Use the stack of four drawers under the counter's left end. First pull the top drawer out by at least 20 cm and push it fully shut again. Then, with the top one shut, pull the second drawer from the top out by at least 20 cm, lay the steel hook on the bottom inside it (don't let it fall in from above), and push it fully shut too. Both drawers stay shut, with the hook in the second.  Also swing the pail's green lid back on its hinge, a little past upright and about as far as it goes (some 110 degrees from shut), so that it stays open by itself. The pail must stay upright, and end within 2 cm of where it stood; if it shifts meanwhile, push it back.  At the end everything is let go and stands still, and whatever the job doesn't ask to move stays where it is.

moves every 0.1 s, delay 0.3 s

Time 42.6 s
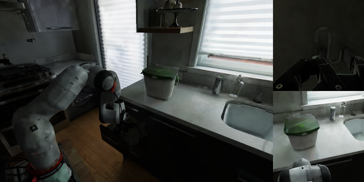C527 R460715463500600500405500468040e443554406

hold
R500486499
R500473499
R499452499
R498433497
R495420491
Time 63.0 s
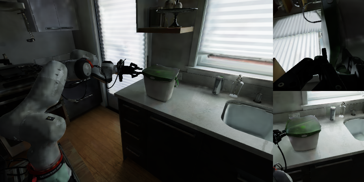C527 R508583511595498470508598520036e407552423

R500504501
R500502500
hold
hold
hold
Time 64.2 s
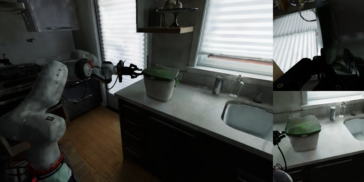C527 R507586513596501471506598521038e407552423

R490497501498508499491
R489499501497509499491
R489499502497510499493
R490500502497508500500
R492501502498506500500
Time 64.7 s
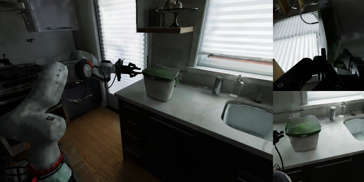C527 R505584513595501468506597522032e407554424

R493502501498505500500
R494501499498504500500
R495500498497504500500
R495500497497504500500
R495499499498503500500
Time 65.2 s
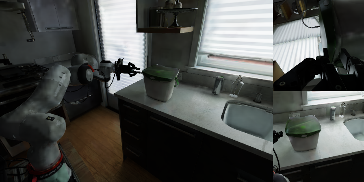C527 R503584514593501464508597522028e407561426

R496498501
R497496502
R499495501
R500496500
R501497499
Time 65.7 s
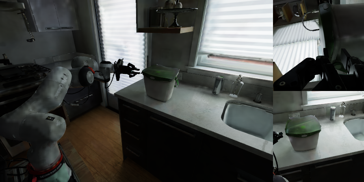C527 R502585514592501460507598519028e407565427

hold
hold
hold
hold
hold
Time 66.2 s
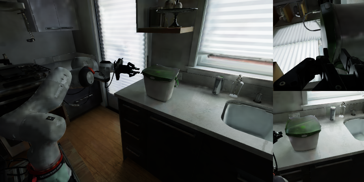C527 R502584514592500460508598519028e407566427

R506501496
R511501492
R514501491
R516500490500500500500
R515499492
R514499494
R513499496502498501500
R513499497502498501500
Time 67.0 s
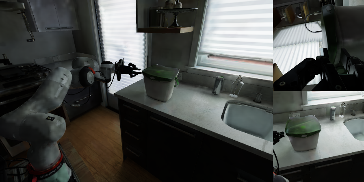C527 R505584511591498458510598517028e408565427

R510499498502497501500
R508500499502497501500
R505500500502497501472
R505500500503497501472
R504500500503497501474
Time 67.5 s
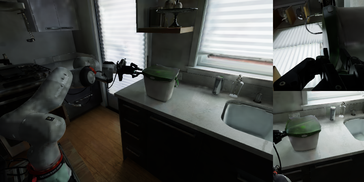C527 R508584510590498457510598517028e409565427

R504500500503498501484
R504500500503498501484
R503501500502498501484
R502502500
R501503501
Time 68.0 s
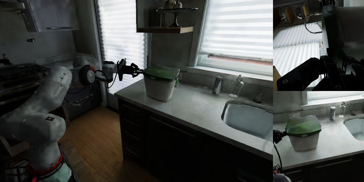C527 R509583509591499458509598517017e409563426

R500504501
R500504502
R500501502499500501490
R499498502497500503490
R499493502494500505490
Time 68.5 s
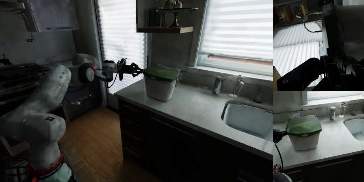C527 R509583509591500459508598519017e409560425

R498487502491500508490
R497483502489500510490
R496480503487500511490
R497485502490500509490
R497490502493500507490
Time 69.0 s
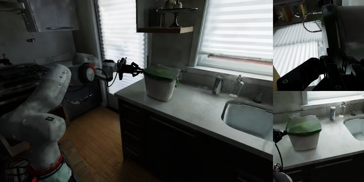C527 R509581509591502460506598516017e409559425

R498494502495501504490
R498496502496501503490
R497497502496501503490
R498497502496501503490
R498497502497501503490
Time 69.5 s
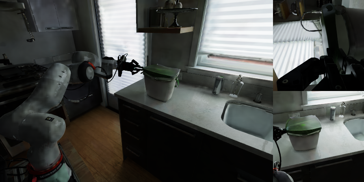C527 R509578509591505460499599510017e409557424

R498499502497501502490
R498501501
R499503501
R499503500
R499503499
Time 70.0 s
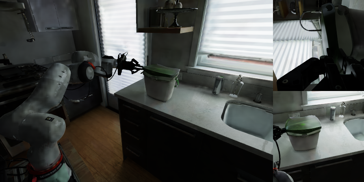C527 R509576510591506460496600507017e409557424

R499503498
R500502498
R500501497
R501501497
R501501497
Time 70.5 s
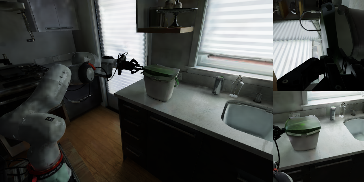C527 R508577511591506460497600507017e409559425

R501500497
R501497497498500502490
R502494497496499503490
R503488497494498506490
R504483497491497509490
R506479498489495511490
R508476499489493513490
R511476501489492514490
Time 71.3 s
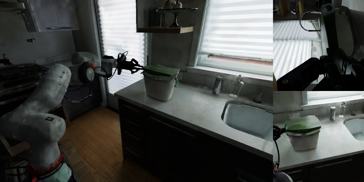C527 R508576510591507459494600504017e409558425

R512476502489490514490
R513475505488488512514
R514475507487486510506
R513475509486484507512
R512473509485484505500
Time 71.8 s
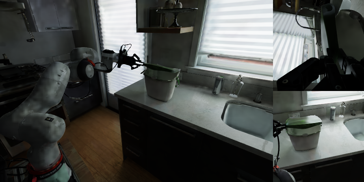C527 R511567509591514461480597489017e410553422

R511471510482484503510
R511468512480483502505
R511469514478482500505
R510471515477482499500
R509474516476482499500
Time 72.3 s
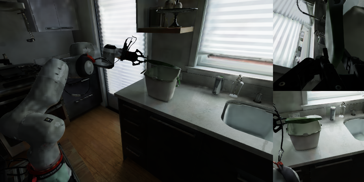C527 R516560513594518472473591469032e412546419

R508476516476483498500
R507478516476483498500
R507480516475483497500
R506482516475484497500
R506483516475484496500
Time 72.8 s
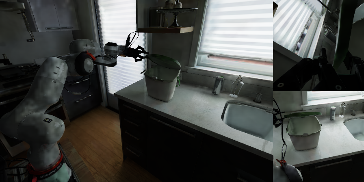C527 R521553518598515484478577441035e414543416

R505483516476483496500
R505484516476482495500
R505484516477482495500
R504485515477482495500
R505486516477481494500
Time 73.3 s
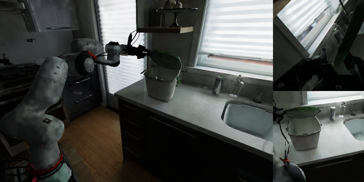C527 R525549524599511496491556418035e416542415

R505486517478481493500
R506488518478480492500
R507489519479480491500
R508491520480480490500
R509492520481480490500
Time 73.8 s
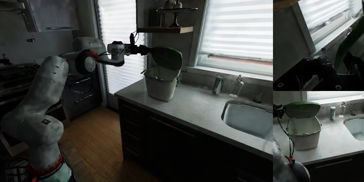C527 R530545530599507512510532406035e419540412

R509494520484481490500
R509495521487481490500
R508496522490482491500
R508499523492483491500
R507501523493484492500
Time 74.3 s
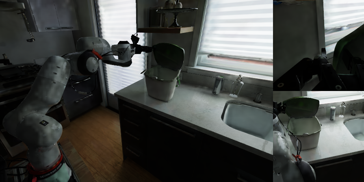C527 R535543536595503532532508406035e424540410

R507502523495485492500
R506502520496486493500
R504502518497488494500
R501501514498491495500
R498500511499493496500
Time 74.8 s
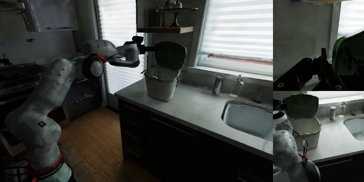C527 R539543541588500547547498412035e430545410

R496500509499495497500
R495500507499495497500
R489500501499496497500
R482501496499496498500
R476502489
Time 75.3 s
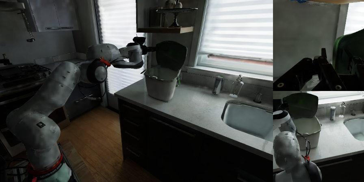C527 R541543544585498552552496415035e434551411

R470503482
R463505472499499503500
R459507463499500503500
R466508465500501504500
R465511463500501504500
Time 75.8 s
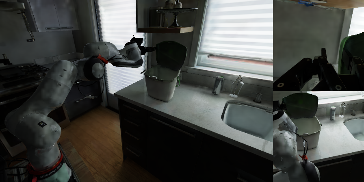C527 R536543545583494556555492417035e430546410

R467513463500501504500
R468514464500501504500
R469512466500501504500
R473510471500501503500
R476508473
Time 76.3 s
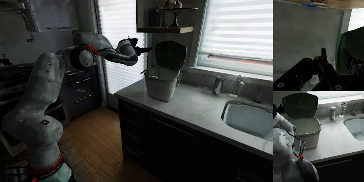C527 R526544539583494556555492417035e421532405

R478508476
R480507478
R481506479
R481506481
R481505481
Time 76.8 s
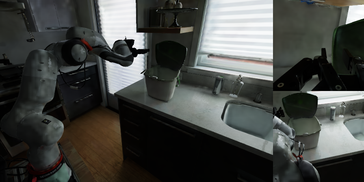C527 R520545534584496555554492416035e416525400

R482505482
R484504484
R486503486
R488503488
R489503489
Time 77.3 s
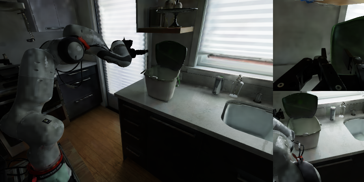C527 R517546531584497554554492416035e414522397

R489503489
R489503489
R490505490
R493508491
R496511493
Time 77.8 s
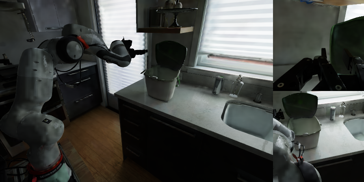C527 R516546530584496555554493416035e413521396

R499511496
R501507499
R501503502
R501500503
R501499503
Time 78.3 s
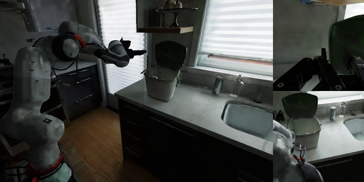C527 R514547527583497555555494417035e412519393

R501499503
R502499503
R502499503
R502499503
R502499503
R501499503
R501499503
R501500503
R501501502
R501502502
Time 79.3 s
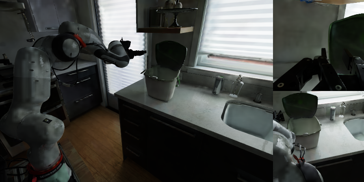C527 R514547527583497555555494417035e412519393

R501502502
R501501501
hold
hold
hold
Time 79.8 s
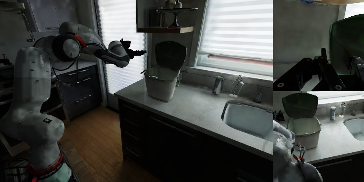C527 R514547528583496555555494417035e412519394

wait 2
R510506506499499499500
R519510512498499497500
R534518522497499495500
R545524531496499494500
R548520536496498495500
R546514538497498496500
R536505534498498497500
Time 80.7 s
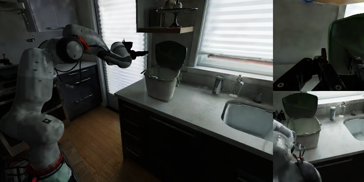C527 R519549530584495554554490416035e415523397

R528500529
R520497524
R516496519
R515497516
R515498513
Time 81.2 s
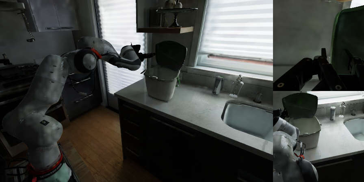C527 R534554539583493555553485417035e424538408

R515498512
R515499511
R512499509
R508499506
R505499504
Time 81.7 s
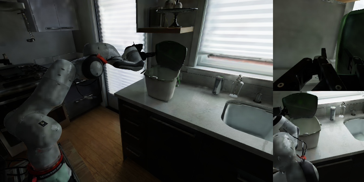C527 R538553544583492555554485417035e430547411

R503498502
R494499495
R485501488
R475503478501501504500
R467503467502502507500
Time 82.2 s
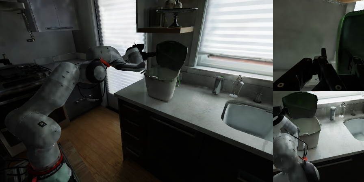C527 R540553545583492555554485417035e432551412

R463503448507508516500
R460506431511512524500
R458511417513516532500
R454516408514518536500
R451521404514519537494
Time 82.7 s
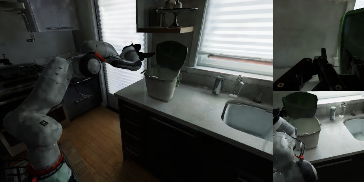C527 R532554542584495555554492416035e426541409

R449525403514519537494
R452531404513519537493
R456535406513519537500
R464537414512521535495
R471538421511523533500
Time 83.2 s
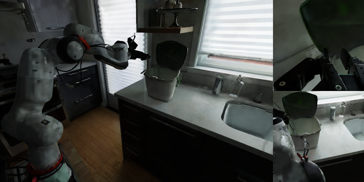C527 R521556519589523539532530410029e415520393

R477539428511524531494
R481541434510525531500
R486543437510525531494
R489544440511525531500
R492544443511524530493
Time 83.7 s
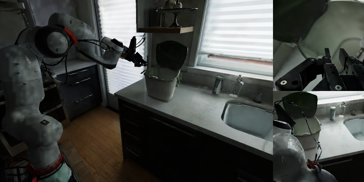C527 R514567496581553524490553416022e409510378

R495543445511524530500
R499543449510524531494
R502542452510524531500
R510543457514521530494
R518546462517518529500
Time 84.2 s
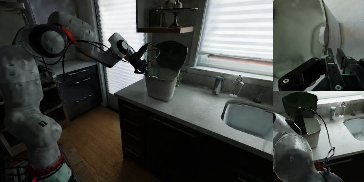C527 R516581479561578513444554437014e411509374

R529549468522514528500
R538551474525512526500
R548551480527511524500
R553549487528510524500
R558547495529509523494
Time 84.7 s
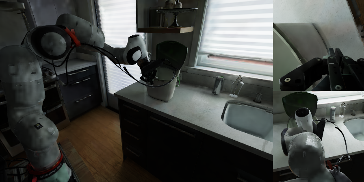C527 R524595465531592522413537468008e417511374

R559546500529509524494
R555544505528507524494
R552542510528506523500
R533537520520503516500
R517533529512500510500
